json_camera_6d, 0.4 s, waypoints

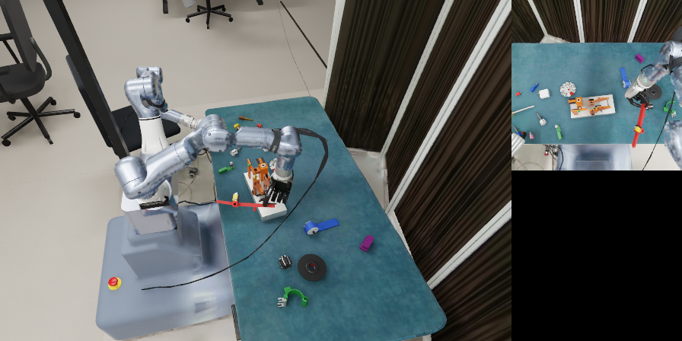R 31 125 1075, -74 67 -1, 11 14 98, 15, tips -19 100 102, -38 115 130, -34 78 77, -48 82 64, -65 80 58. L -220 -180 1650, 28 29 91, 84 39 -38, 55, tips -4 90 126, 11 133 148, 13 82 71, 32 78 72, 49 80 66. Camera 1142, -1 -67 -75
{"right": {"position": [0.031, 0.125, 1.075], "rotation": [-0.666, -0.725, 0.174, 0.109, 0.136, 0.985], "gripper": 0.015, "thumb": [-0.019, 0.100, 0.102], "index": [-0.038, 0.115, 0.130], "middle": [-0.034, 0.078, 0.077], "ring": [-0.048, 0.082, 0.064], "little": [-0.065, 0.080, 0.058]}, "left": {"position": [-0.220, -0.180, 1.650], "rotation": [0.470, -0.873, 0.130, 0.836, 0.393, -0.382], "gripper": 0.055, "thumb": [-0.004, 0.090, 0.126], "index": [0.011, 0.133, 0.148], "middle": [0.013, 0.082, 0.071], "ring": [0.032, 0.078, 0.072], "little": [0.049, 0.080, 0.066]}}

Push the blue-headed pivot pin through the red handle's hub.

{"right": {"position": [0.031, 0.125, 1.075], "rotation": [-0.667, -0.725, 0.173, 0.109, 0.135, 0.985], "gripper": 0.000, "thumb": [-0.019, 0.100, 0.102], "index": [-0.038, 0.115, 0.130], "middle": [-0.034, 0.078, 0.077], "ring": [-0.048, 0.082, 0.064], "little": [-0.065, 0.080, 0.058]}, "left": {"position": [-0.219, -0.170, 1.665], "rotation": [0.469, -0.874, 0.129, 0.837, 0.393, -0.380], "gripper": 0.062, "thumb": [-0.004, 0.090, 0.126], "index": [0.011, 0.133, 0.148], "middle": [0.013, 0.082, 0.071], "ring": [0.032, 0.078, 0.072], "little": [0.049, 0.080, 0.066]}}
